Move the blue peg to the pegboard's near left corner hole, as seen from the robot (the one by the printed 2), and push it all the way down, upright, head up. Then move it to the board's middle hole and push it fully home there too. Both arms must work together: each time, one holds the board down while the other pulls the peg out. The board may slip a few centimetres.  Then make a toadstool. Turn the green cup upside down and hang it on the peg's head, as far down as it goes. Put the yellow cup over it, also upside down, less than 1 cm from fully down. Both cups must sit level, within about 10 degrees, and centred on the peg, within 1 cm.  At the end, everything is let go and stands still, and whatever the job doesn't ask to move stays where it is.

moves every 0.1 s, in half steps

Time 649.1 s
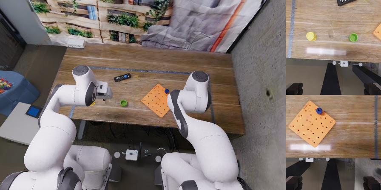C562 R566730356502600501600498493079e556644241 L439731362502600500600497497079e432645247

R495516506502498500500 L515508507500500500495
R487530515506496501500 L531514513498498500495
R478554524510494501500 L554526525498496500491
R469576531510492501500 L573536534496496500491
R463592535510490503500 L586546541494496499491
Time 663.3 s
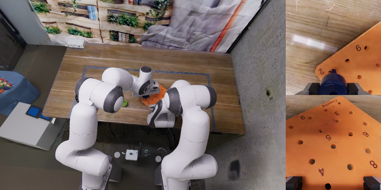C562 R540804387493590542598500518079e553666334 L511795399503598483598501519033e458665337

R502510496 L486490483
R502510496 L491492489
R502510496 L497494492
R502510496
R502510496 L506504499
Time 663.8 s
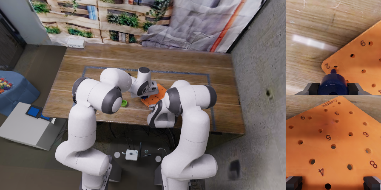C562 R540804387493590542598500518079e553666334 L509793396503599483598500519033e457663335

R502510496 L506506501
R502510496 L506506503
R502510496 L504506504
R502510496 L504506504
R502510496 L504506504
R502510496 L504506504
R502510496 L502506504
R502510496 L502506504
R502510496 L502506504
R502510496 L503504506
R502510496 L503502506
R502510496 L503500506
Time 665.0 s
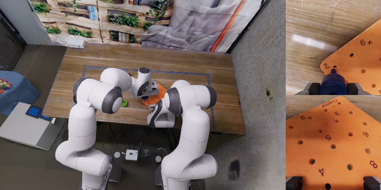C562 R540804387493590543598500518079e553666334 L510794396503598483598500519033e457663335

R502510496 L502500504
R502510496
R502510496
R502510496
R502510496 L500502500
R502510496 L500504500
R502510496 L500504500
R502510496 L500506500
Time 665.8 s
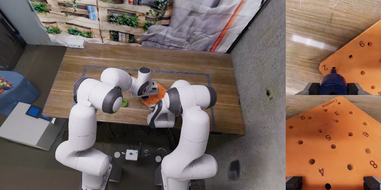C562 R540804387493590543598500518079e553666334 L510794397504598483598500519033e457664336

R502510496 L498506500
R502510496 L498506500
R502510496 L498506500
R502510496 L500504500
R502510496 L500504502
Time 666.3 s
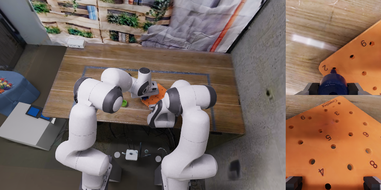C562 R540804387493590543598500518079e553666334 L510795396503598482598500519033e457664336

R502510496
R502510496 L500504502
R502510496 L500504502
R502510496 L500504502
R502510496 L500504502
R502510496 L500504502
R502510496 L498506502
R502510496 L498506500
R502510496 L498506500
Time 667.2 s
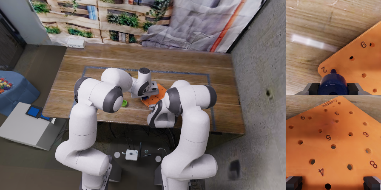C562 R540804387493590543598500518079e553666334 L510796397504598483598500519033e457665337

R502510496 L498508500
R502510496 L500510500
R502510496 L500512500
R502510496 L500512500
R502510496 L500514500
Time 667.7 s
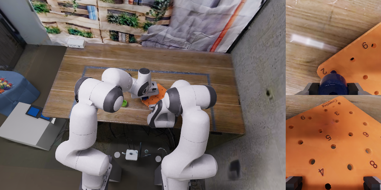C562 R540804387493590543598500518079e553666334 L510797397504598482598500519033e458666337

R502510496 L500514500
R502510496 L500514500
R502510496 L500510500
R502510496 L500510500
R502510496 L500510500
R502510496 L500510500
R502510496 L500510500
R502510496 L500510500
R502510496 L500510500
R502510496 L500510500
R502510496 L500506500500502502514
R502510496 L500502500500502502514
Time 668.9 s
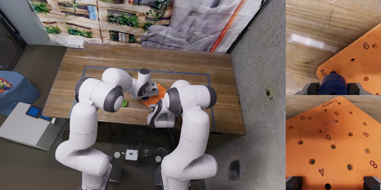C562 R540804387493590543598500518078e553666334 L510798397504598482598499520041e458666338

R502510496 L500502500500502502510
R502510496 L500498500
R502510496
R502510496 L500496500
R502510496
R502510496
R502510496
R502510496
R502510496 L496498500
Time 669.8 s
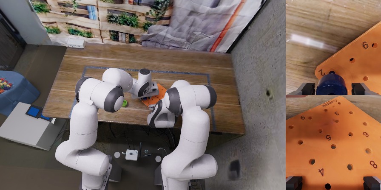C562 R540804387493590543598500518078e553666334 L511799397504598482598499519047e458667338

R502510496 L494498501
R502510496 L494498501
R502510496 L496498500
R502510496 L498496500
R502510496 L498496500
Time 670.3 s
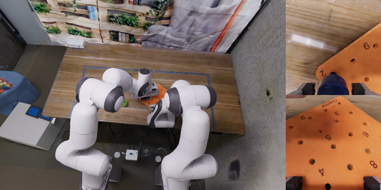C562 R540804387493590543598500518078e553666334 L511799397503598482598500519047e458667338

R502510496
R502510496
R502510496
R502510496
R502510496 L500498498500500500495
R502510496 L500498498500500500495
R502510496 L500498498500500500491
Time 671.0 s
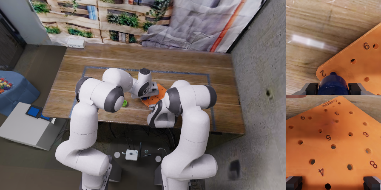C562 R540804387493590543598500518078e553666334 L510799397503598482598500519037e458667338

R502510496 L500498498500500500491
R502510496 L500498498500500500491
R502510496 L498498498500500500491
R502510496 L498498498500500500495
R502510496 L498498498500500500495
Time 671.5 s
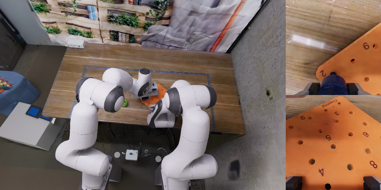C562 R540804387493590543598500518078e553666334 L511799397503598482598500519033e458666338

R502510496 L498490498500500500495
R502510496 L498480498500500500506
R502510496 L500468498
R502510496 L502456500
R502510496 L524458500
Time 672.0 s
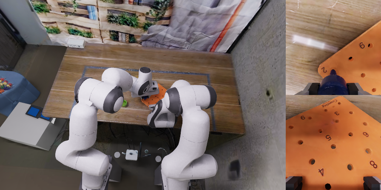C562 R540804387493590543598500518078e553666334 L511794398502598483598501518033e458665336

R502510496 L546464498
R502510496 L572482496
R502510496 L590496498
R502510496 L593506502
R502510496 L591516506498494498500
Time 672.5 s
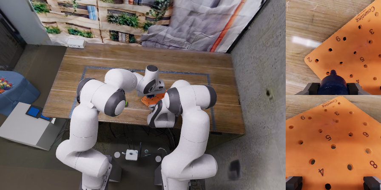C562 R540804387493590543598500518078e553666334 L522788397502599484599501516033e461664334

R502510496 L579524511498494498500
R502510496 L569530514498494498500
R502510496 L560530515496494498500
R502510496 L552530516496494498500
R502510496 L543528514498494498500
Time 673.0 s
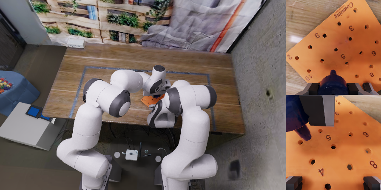C562 R540804387493590543598500518078e553666334 L532789397502599483599501516033e466668335

R502510496 L539528513498494498500
R502510496 L535528509
R502510496 L533528507
R502510496 L529530508
R502510496 L527534508
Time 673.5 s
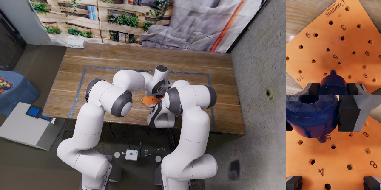C562 R540804387493590543598500518078e553666334 L536790397503599483599500516033e468670336

R502510496 L523536508
R502510496 L521538508
R502510496 L517534509
R502510496 L515530509
R502510496 L513524511
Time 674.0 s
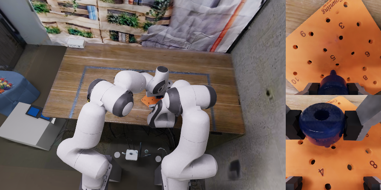C562 R540804387493590543598500518078e553666334 L537792397502598482599500516033e469672337

R502510496 L513522509
R502510496 L513520509
R502510496 L513520507
R502510496 L510516505
R502510496 L508510503
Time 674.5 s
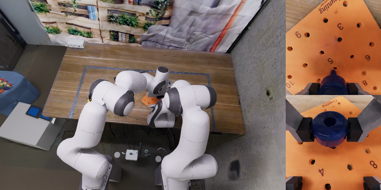C562 R540804387493590543598500518078e553666334 L538795398503598482598501519033e470674338

R502510496 L504502502
R502510496
R502510496 L500494500
R502510496 L498494498
R502510496 L498496498
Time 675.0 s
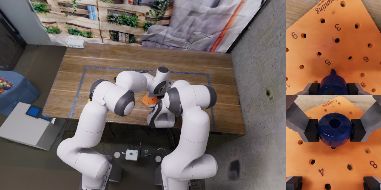C562 R540804387493590543598500518078e553666334 L539795399503598482598500519033e470675339

R502510496 L496496498
R502510496 L496496498
R502510496 L496496498
R502510496 L496496498
R502510496 L496496498
R502510496 L496496498
R502510496 L496496496
R502510496 L496496496
R502510496 L496496496
R502510496 L496498496
R502510496 L495500494
R502510496 L497500494
R502510496 L498500496
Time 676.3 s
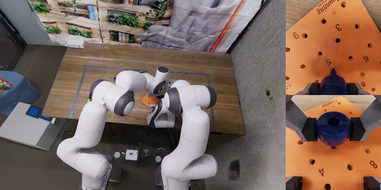C562 R540804387493590543598500518078e553666334 L539795399503598482598500519033e470675339

R502510496
R502510496 L500502500
R502510496
R502510496 L502506502
R502510496 L502506502
R502510496 L502508502
R502510496 L502508502
R502510496 L502510504
R502510496 L502510504
R502510496 L502510504
R502510496 L502510504
R502510496 L502512504
R502510496 L505512506
R502510496 L505512506
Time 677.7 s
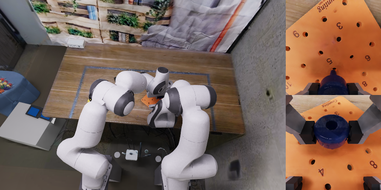C562 R540804387493590543598500518078e553666334 L538796398503598482598500519033e470675339

R502510496 L505512506
R502510496 L505514506
R502510496 L503514506
R502510496 L503516506
R502510496 L502518504
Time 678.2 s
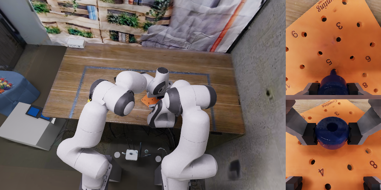C562 R540804387493590543598500518078e553666334 L539796398504598483598500519033e470675339

R502510496 L502520502
R502510496 L500522502
R502510496 L498524500
R502510496 L498524498
R502510496 L498520498
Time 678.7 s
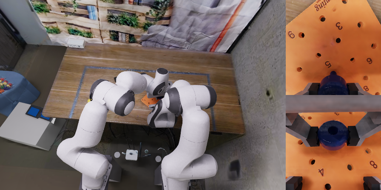C562 R540804387493590543598500518078e553666334 L539798398504599484598499519033e470676339

R502510496 L498516498
R502510496 L498512500
R502510496 L498510500
R502508496 L498510500
R502508496 L500510500
R502510496 L500510500
R502510496 L500510500
R502506496 L500506498498500502540
R502502496 L500502498498500502540
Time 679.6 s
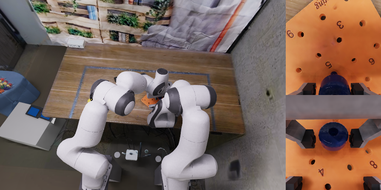C562 R540804387493590543598500518078e553666334 L538799398504598483598500519055e470676340

R501484490 L500500502498500502533
R503468484 L502496504500500502512
R506442475496498500500 L505472506
R507416467 L507452507
R513394461492490497500 L499426506
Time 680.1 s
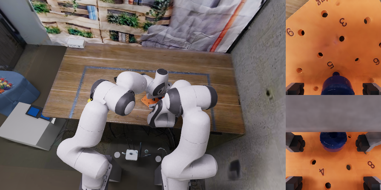C562 R540801387493590542598499519078e554663331 L538799398503598482598501519075e470676340

R516378454488482495500 L492402505502502500500
R522380454481470492500 L464408497504504500500
R526390456477462488500 L437422489506508499500
R535406459475458484500 L410448480506510499500
R539420462474456482500 L395468473508512499500
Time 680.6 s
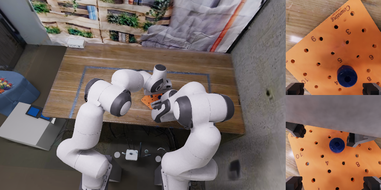C562 R541786385490595529593499537078e559649313 L531789399502599484599501516075e466669336

R537432465476454482500 L391478473510512497500
R538438471476452482500 L393480471510514497500
R532442477481452488500 L395480471510514499500
R526444480481450492500 L397476473512514499500
R513448483488450501500 L397476475512514499500
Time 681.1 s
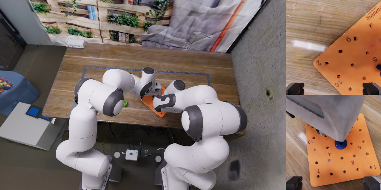C562 R544776384486598514577502564078e564644302 L513791396500599487600501510075e458661333

R505450484495452506500 L397474475512512497500
R497458484501458516500 L397474475512512497500
R491464485506464522500 L398476477512512499500
R485472485510470527500 L398476477512514499500
R481478488513476531500 L400476477512514499500
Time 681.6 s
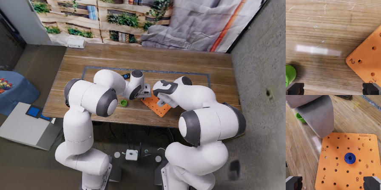C562 R540770386468594513559509580078e561642298 L496791393500600491600500504075e453656329

R477480490515478533500 L402476478512514499500
R475482492515480535500 L404478478512512499500
R474484496515480539500 L414480479512510499500
R472486498516482541500 L424482480510510499500
R470488501516482543500 L438484483510510499500
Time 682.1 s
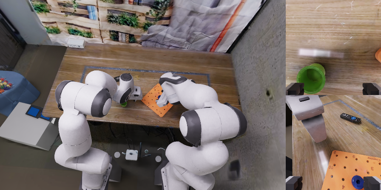C562 R532766387441579519545512589078e562642298 L479792390499600495600501498075e447653326

R468492503516482545500 L449486488508508497500
R466494503516482547500 L459488492508508497500
R464496505518482547500 L465488493508506499500
R464496505518482549500 L469490495508506499500
R462494505518482549500 L475492494508504499500
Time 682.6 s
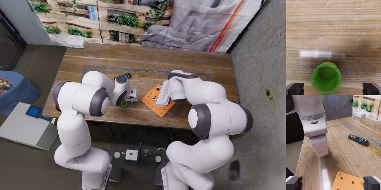C562 R525764389422559520533512594078e570645303 L473793389499600497600501495075e445652326

R462492505518482551500 L480494496506504497500
R462490505518482551500 L482496498506504497500
R466490505516484549500 L484500499506504499500
R468490505516484547500 L486504501506504499500
R472490504516486543500e584562541 L490502503
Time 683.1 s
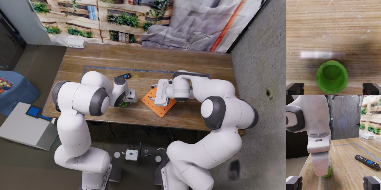C562 R517762392406530516519508598078e585654312 L471794388499600498600501494075e445652326

R476490500513486537500e575560536 L494500503
R482492498511486531500 L496500504
R485490493510486527500 L496498504
R487488491510486525500 L496498504
R489488489510486523500 L496498504
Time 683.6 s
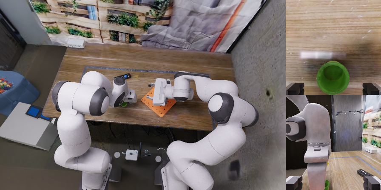C562 R512761395402511514515504599078e594663319 L470795388499600499600501494075e445652326

R489488487510484523500 L496498502
R489488487512484521500
R495492484509486515500
R499494484507488509500
R500494482505490506500
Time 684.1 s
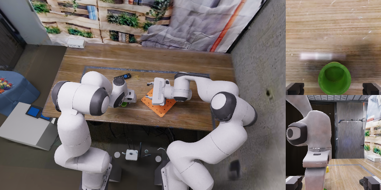C562 R510760396401501512512501599078e599669322 L470795388500600500600500493075e444652326

R502492480502490504500
R502492478502490502500
R502492478502490502500
R504492482502492500500
R505494486
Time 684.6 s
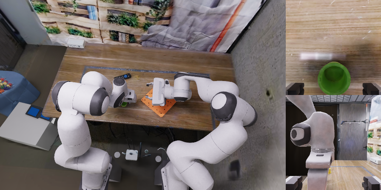C562 R510760394400500508508499600078e599669322 L470795388500600500600500493075e445652326

R505496490
R503496492
R501498492
R499498494
R497498494
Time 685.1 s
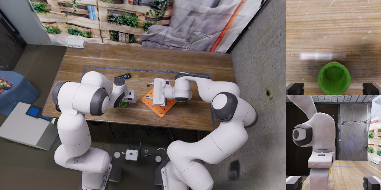C562 R511760393400499508508499600078e600669322 L470795388500600500600500493075e445652326

R498496496
R500496498
hold
hold
hold
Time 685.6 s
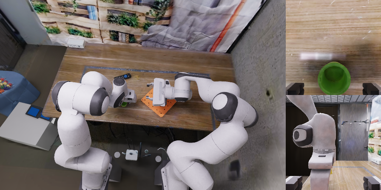C562 R510759393400499507507500600078e600669321 L470795388500600500600500493075e445652326

L502504502
L502512504
L502516504
L502522504
L502528504
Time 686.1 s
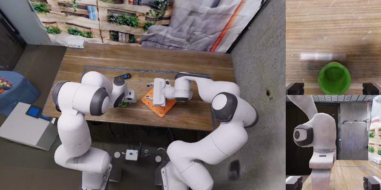C562 R511759393400500507507500600078e599668321 L470795388500600500600500493075e445652326

L502534502
L502538502
L504540502
L504534504
L505528506
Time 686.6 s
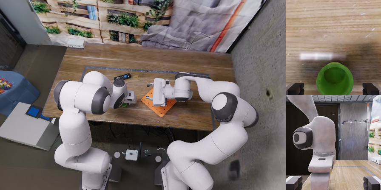C562 R511759393400500507507500600078e599668321 L470798387500600500600500493075e445654328

L505522508
L505520508
L505520508
L505518508
L503514510
